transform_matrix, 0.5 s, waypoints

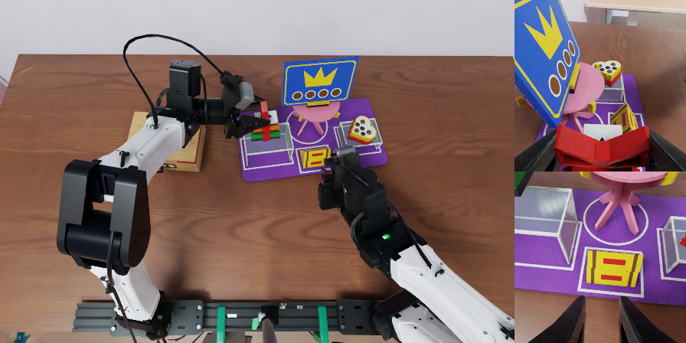R 313 -134 138, 79 18 -59, 22 -98 0, 22. L 433 18 196, 14 -96 -25, -99 -15 1, 50. Camera 67 36 793, 35 -1 -94, 0 -100 1
right matrix: 0.577 0.220 0.787 0.313 0.130 -0.975 0.177 -0.134 0.806 0.000 -0.591 0.138; gripper: 0.022
left matrix: 0.048 -0.989 0.142 0.433 -0.243 -0.150 -0.958 0.018 0.969 0.011 -0.247 0.196; gripper: 0.050

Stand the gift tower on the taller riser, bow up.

right matrix: 0.554 0.264 0.790 0.313 0.149 -0.965 0.217 -0.140 0.819 -0.002 -0.573 0.170
left matrix: 0.052 -0.989 0.140 0.425 -0.250 -0.149 -0.957 0.010 0.967 0.015 -0.255 0.188; gripper: 0.008
